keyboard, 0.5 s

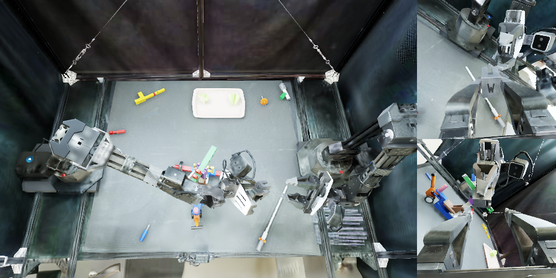R 245 770 188, -98 -17 5, 17 -83 53, 47. L 174 771 189, 89 42 20, 40 -46 -79, 26. Camera 974, 1 91 42, 100 -2 0

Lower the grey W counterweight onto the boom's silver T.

R> a16 f1 w6 i1 e1 x1 L> a22 r2 s4 k2 q2 j5 x26
